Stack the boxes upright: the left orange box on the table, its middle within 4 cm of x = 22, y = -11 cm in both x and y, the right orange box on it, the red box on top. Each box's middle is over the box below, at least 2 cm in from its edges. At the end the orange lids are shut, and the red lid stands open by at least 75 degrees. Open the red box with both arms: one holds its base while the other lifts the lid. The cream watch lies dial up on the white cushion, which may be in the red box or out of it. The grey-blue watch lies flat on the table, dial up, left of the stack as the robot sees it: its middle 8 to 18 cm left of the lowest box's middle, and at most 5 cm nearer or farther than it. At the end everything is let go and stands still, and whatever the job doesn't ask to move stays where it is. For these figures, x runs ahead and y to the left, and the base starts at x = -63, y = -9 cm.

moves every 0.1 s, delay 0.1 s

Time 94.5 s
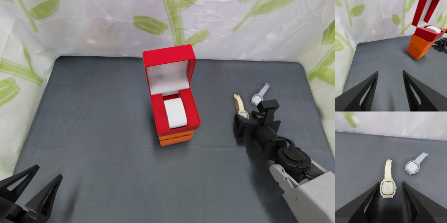C568 R565636303488556582599500515055e607579159 L438598254532540586594500466057e370554113 E500536

hold
R500498501
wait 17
R497500499
R495501499
R496502499
R498503500
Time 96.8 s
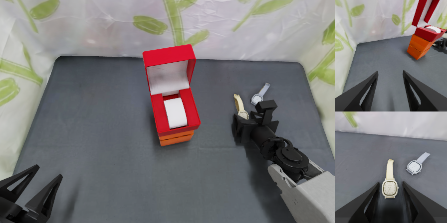C568 R563637303488556582599500515055e606580160 L438598254532540586594500466057e370554113 E500536

hold
hold
hold
hold
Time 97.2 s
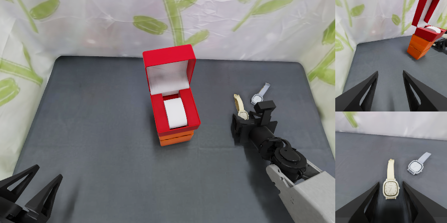C568 R563637304488555582599500515055e606580160 L438598254532540586594500466057e370554113 E500536

hold
hold
R500500500
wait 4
R500500499500500500494
R500500499500500500494
R501499500500500500488
R502499500500500499488
R504499500500501499488
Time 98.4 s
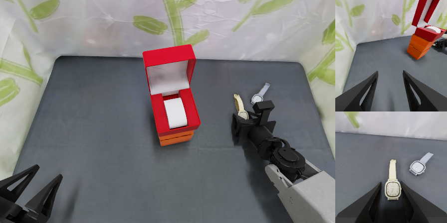C568 R562638304486555582599501516042e605580160 L438598254532540586594500466057e370554113 E500536

R505498501500501499488
R504498501500501500488
R502499500500501500494
R502499500500500500494
